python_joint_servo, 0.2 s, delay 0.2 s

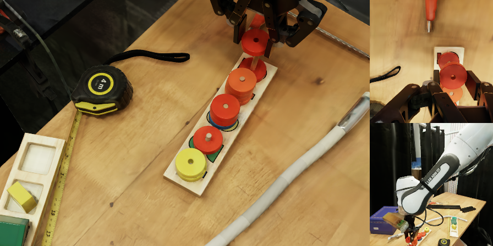R joints 20 20 10 -118 -4 139 108, 520 296 85, 1 3 -100, 97 22 1, 35. Camera 708 -32 568, -32 34 -89, 73 69 0
arm.servo_j([0.346, 0.353, 0.167, -2.055, -0.067, 2.421, 1.887])
arm.gripper.move(0.035)

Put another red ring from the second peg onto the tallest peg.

arm.servo_j([0.364, 0.388, 0.152, -2.014, -0.098, 2.394, 1.927])
arm.gripper.move(0.000)
